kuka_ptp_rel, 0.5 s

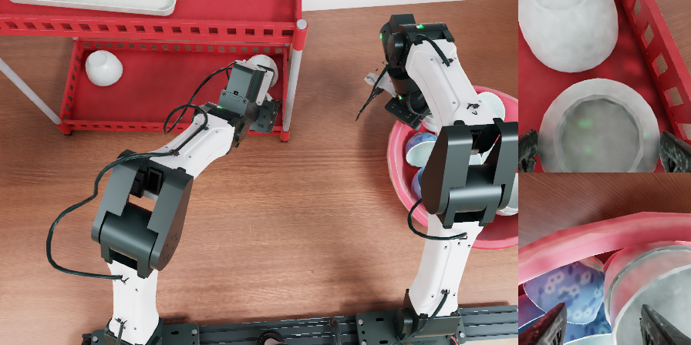R joints -1 127 107 -76 27 -36, 405 -324 106, -10 -46 -88, 63 -71 30, 45. L joints -27 121 80 -10 -1 -3, 478 13 60, 56 -27 -79, -40 -91 2, 71. Camera 33 38 899, 33 -2 -95, -6 -100 0

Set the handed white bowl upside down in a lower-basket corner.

R: PTP_REL {A1 0.08, A2 -0.03, A3 0.24, A4 -0.13, A5 0.01, A6 -0.05}
R: GRIP(41.6)
L: PTP_REL {A1 0.00, A2 -0.05, A3 -0.06, A4 0.07, A5 -0.01, A6 0.01}
L: GRIP(35.9)
